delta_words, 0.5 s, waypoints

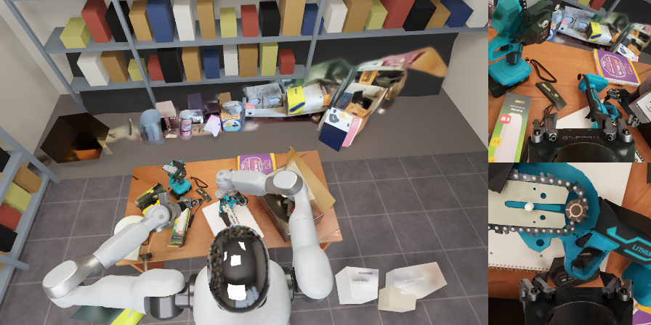R -31 1372 682, 22 96 16, -56 -1 83, 84. L -256 1216 598, 35 71 61, 91 -42 -3, 63. Camera 1393, -1 83 56, 100 1 0

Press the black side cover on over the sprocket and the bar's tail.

R right 10 up 7 away 3 tipaway 0 close 25 L right 0 open 1
